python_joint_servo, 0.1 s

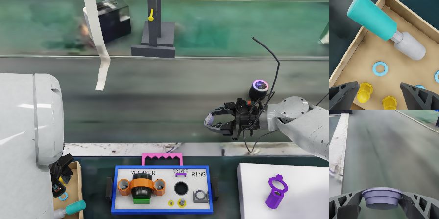R joints -6 -44 -32 -60 83 -24 54, 528 -153 57, 23 88 -41, 97 -25 2, 46. L joints 123 97 -67 -125 -31 -29 3, 293 296 71, 0 1 -100, -69 72 0, 47. Camera 0 11 855, 58 -1 -81, 0 -100 1
right.servo_j([-0.096, -0.764, -0.566, -1.052, 1.453, -0.412, 0.939])
right.gripper.move(0.046)
left.servo_j([2.139, 1.689, -1.173, -2.182, -0.540, -0.515, 0.047])
left.gripper.move(0.047)

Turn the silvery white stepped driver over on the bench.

right.servo_j([-0.175, -0.790, -0.523, -0.977, 1.530, -0.471, 1.006])
right.gripper.move(0.000)
left.gripper.move(0.046)
